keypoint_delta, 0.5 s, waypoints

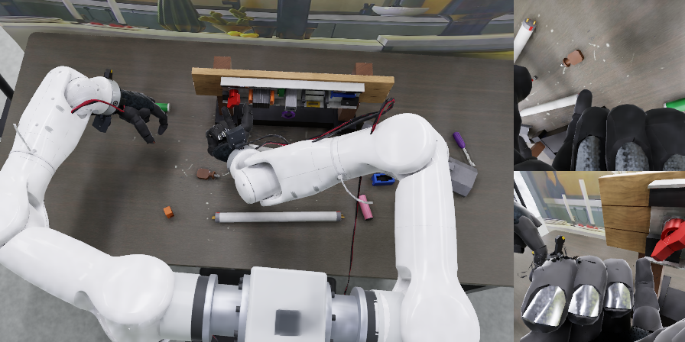R -52 1013 529, 15 -13 98, 67 -72 -19, 54, tips -17 -121 208, -9 -187 201, 2 -128 109, 15 -127 98, 24 -125 89. L -248 1067 476, 41 59 -70, 23 68 70, 49, tips -27 128 196, -16 185 192, -18 123 105, -6 123 92, 0 126 80. Camera 1253, 1 94 34, 100 -1 0

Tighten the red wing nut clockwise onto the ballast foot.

R502500519503500499496505502t503498500i500500500 L500500500501503503499497497t501500500i501499500r500500500
